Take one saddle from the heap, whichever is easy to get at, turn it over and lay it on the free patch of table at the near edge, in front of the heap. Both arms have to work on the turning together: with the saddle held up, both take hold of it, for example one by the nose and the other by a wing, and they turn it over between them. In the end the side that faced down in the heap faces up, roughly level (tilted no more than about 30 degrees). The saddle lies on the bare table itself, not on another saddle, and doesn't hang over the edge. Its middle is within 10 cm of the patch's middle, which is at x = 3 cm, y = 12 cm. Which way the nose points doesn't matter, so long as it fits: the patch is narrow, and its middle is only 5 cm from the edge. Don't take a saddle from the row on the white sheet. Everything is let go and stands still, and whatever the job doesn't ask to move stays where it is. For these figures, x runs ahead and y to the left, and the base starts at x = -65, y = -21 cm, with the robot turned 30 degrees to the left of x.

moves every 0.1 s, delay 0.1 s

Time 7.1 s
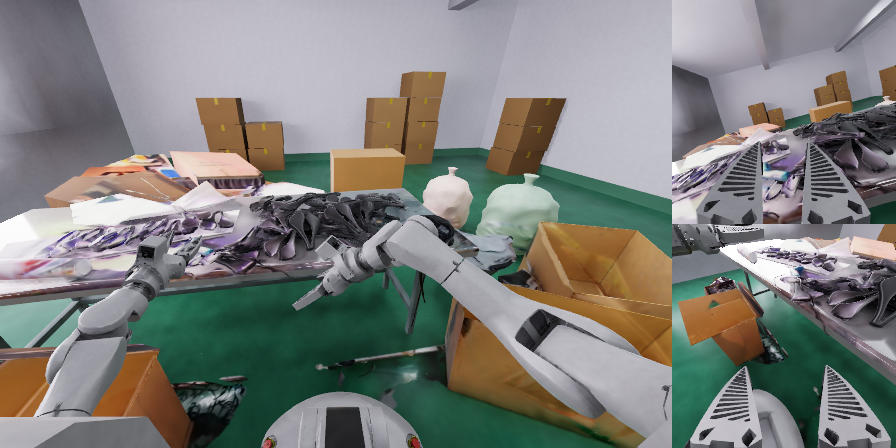C529 R475642388439572532545499589119e569593294 L381606413490501600596526509071e410602243 E500527

B522493496
B522493496
B522492495
B522492495
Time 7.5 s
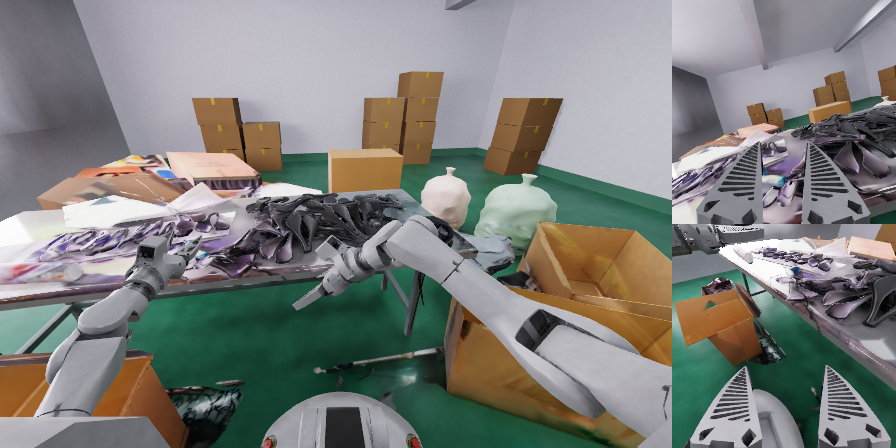C528 R477634394439572532546499589119e571585299 L383598419491501600596526508071e412594250 E500527

B522492495
B522492495
B522492495
B522492496
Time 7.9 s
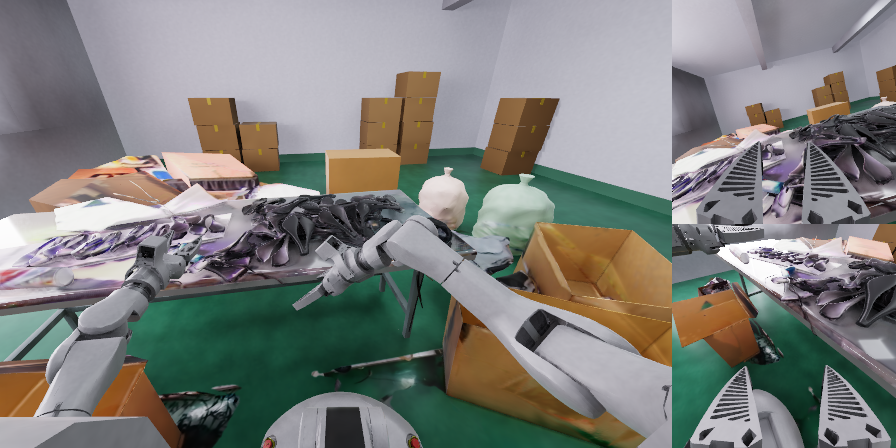C527 R478630394439572532545499589119e573581300 L384594419490501600596526509071e414590250 E500527

B522492495
B522493495
B522493495
B522493495
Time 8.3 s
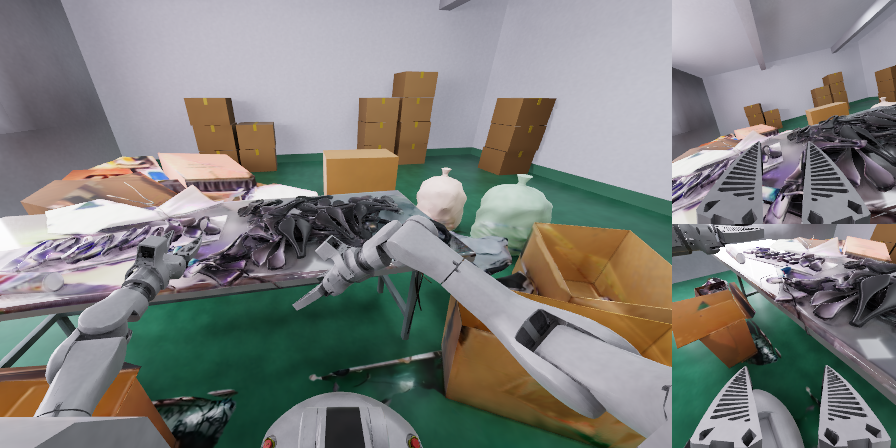C528 R479633396439572533547499588119e573584300 L386596422492501600596526507071e412592252 E500527

B522492496
B522492496
B522492496
B522492495
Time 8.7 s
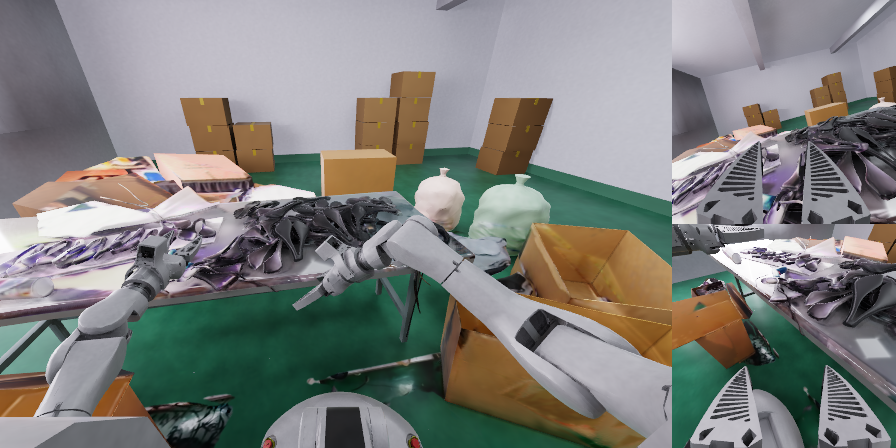C528 R481634391439572533546499589119e575585296 L387598417492501600596526508071e414594248 E500527

B522492495
B522493495
B522493495
B522493495
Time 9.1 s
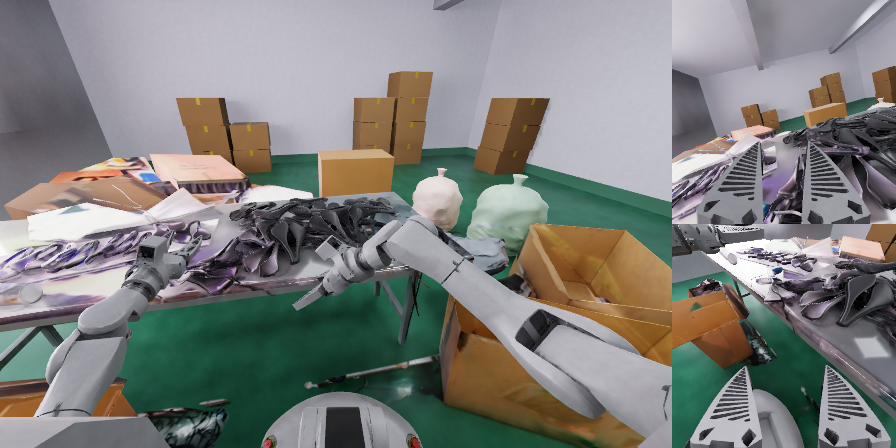C528 R476635394439572532546499589119e571586299 L383599419491501600596526508071e411595250 E500527

B522492495
B522492495
B522492495
B522492496
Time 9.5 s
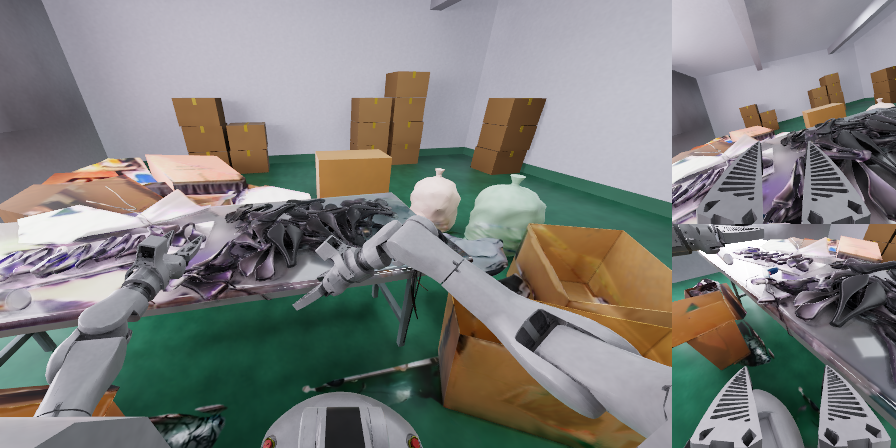C527 R478634397439572532545499589119e573585302 L384598421490501600596526509071e413594252 E500527

B522492496
B522493495
B522493495
B522493495
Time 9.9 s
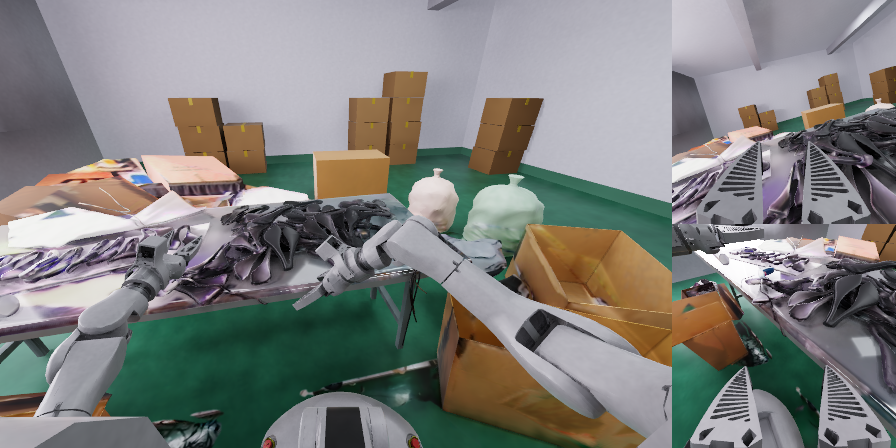C528 R479634393439572532546499589119e573586298 L386598419491501600596526508071e414594249 E500527

B522493495
B522492496
B522492495
B522492495
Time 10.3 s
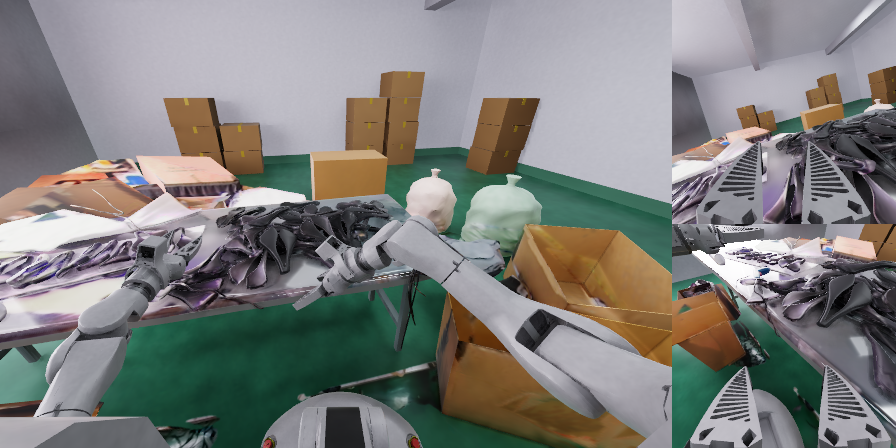C528 R479634392439572532546499589119e574585297 L385598418491501600596526509071e414594248 E500527

B522492495
B522492495
B522493496
B522493496
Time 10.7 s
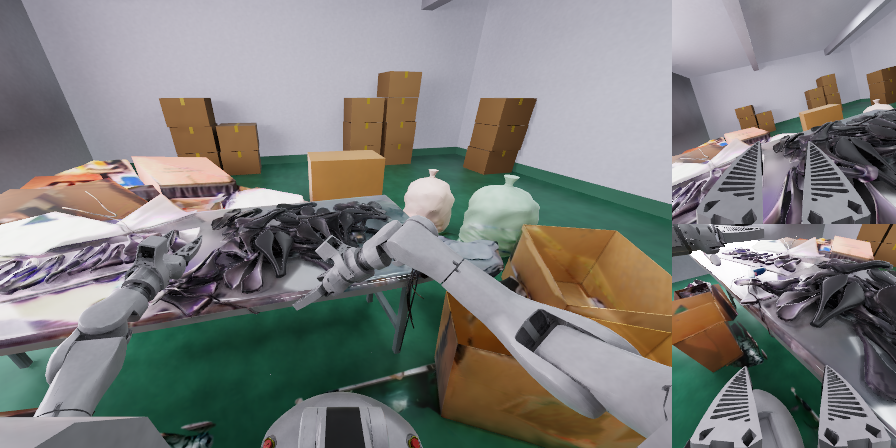C527 R476631389439572533547499588119e570583293 L383595415492501600596526507071e410591246 E500527

B522493496
B522493495
B522492495
B522492495
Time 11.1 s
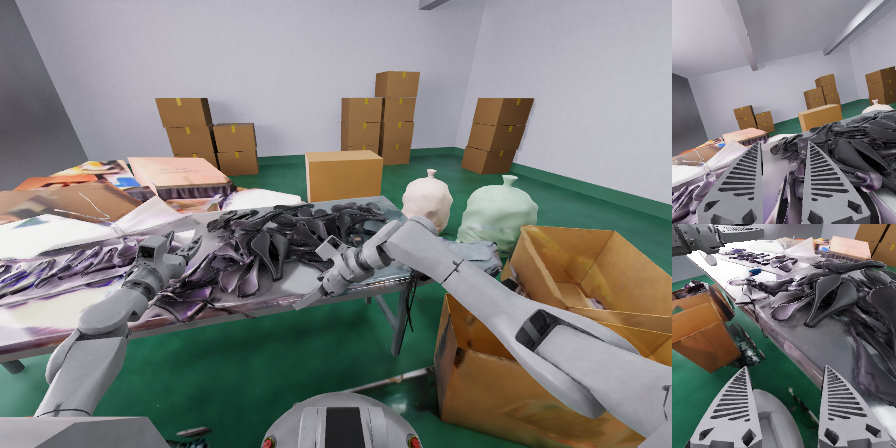C527 R478634392439572532546499589119e572585297 L384598417491501600596526508071e413594248 E500527

B522492495
B522492495
B522493495
B522493495
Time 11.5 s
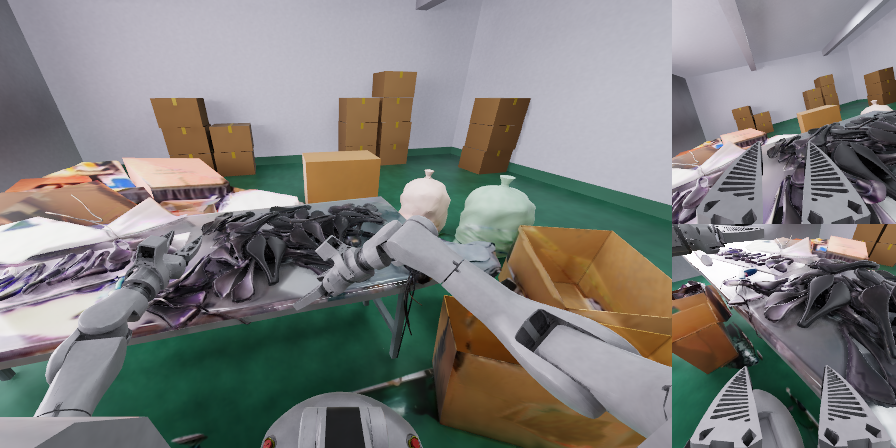C527 R478634393438572531544499590119e573585299 L383598417489501599596526510071e414594248 E500527

B522493496
B522493496
B522492495
B522492495
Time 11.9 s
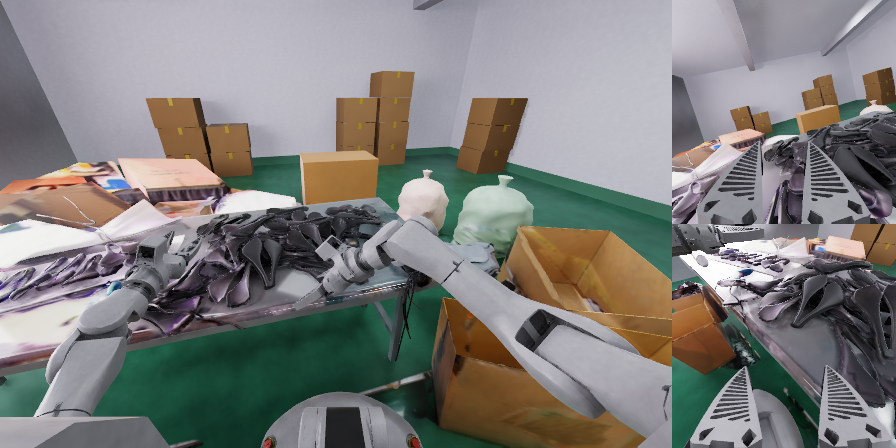C529 R477637391439572532546499589119e572588296 L384601417491501600596526508071e412597247 E500527

B522492495
B522492495
B522493495
B522493496
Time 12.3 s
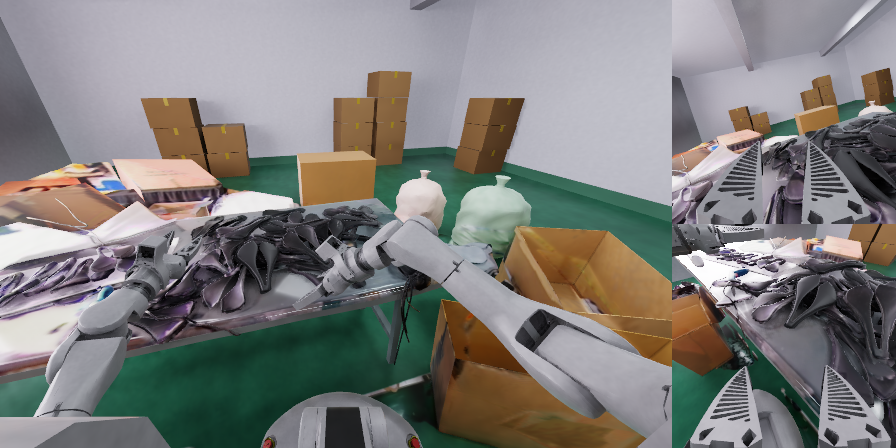C528 R479636392439572532545499589119e574587297 L385600417491501600596526509071e414596247 E500527

B522493496
B522493496
B522492495
B522492495
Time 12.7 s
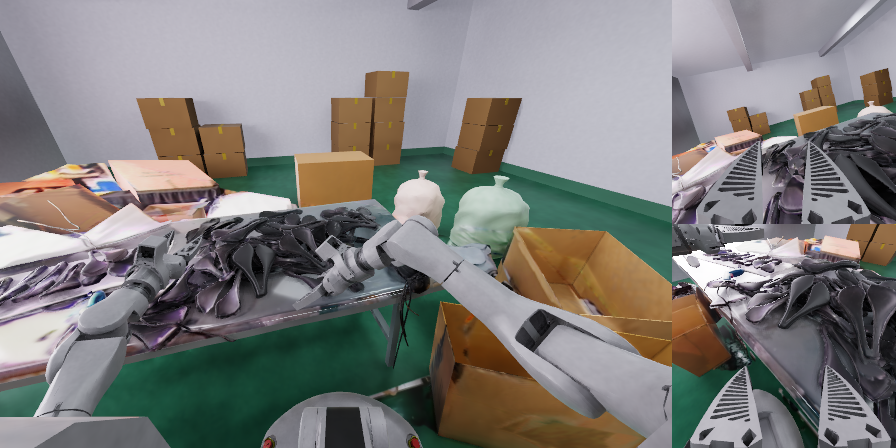C528 R479633391438572531544499590119e575585298 L384597414489501599596526510071e416593246 E500527

B522492495
B522493495
B522493495
B522493495
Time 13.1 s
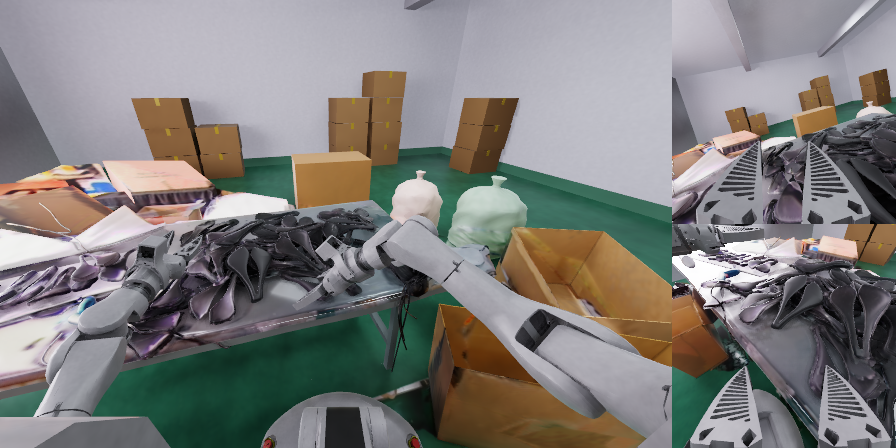C527 R480634393439572532546499589119e574585298 L386598418491501600596526509071e415594248 E500527

B522493495
B522493496
B522492496
B522492496
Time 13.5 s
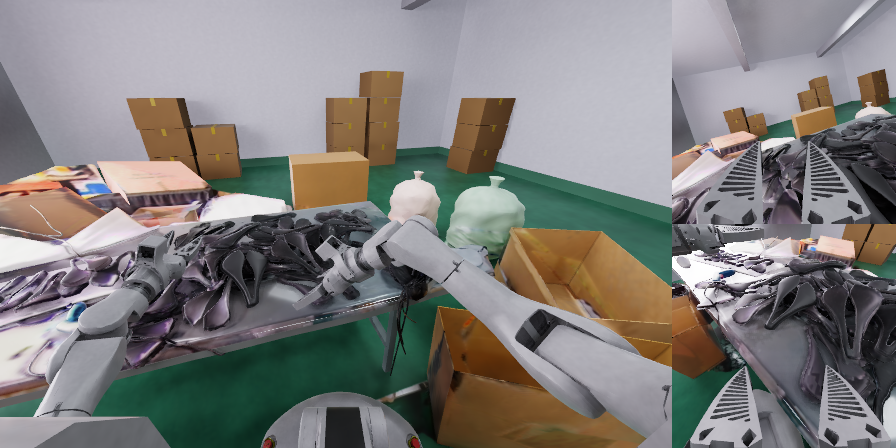C527 R482634392439572532545499589119e577585298 L388598417490501600596526509071e418593248 E500527

B522492495
B522493495
B522493495
B522493495
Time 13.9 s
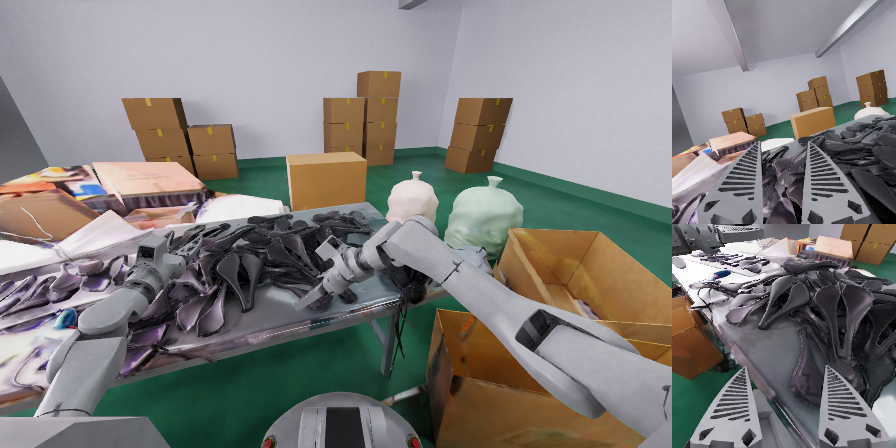C528 R474637394439572533547499588119e567589298 L381601421492501600596526507071e407597251 E500527

B522493495
B522493495
B522493495
B522493496
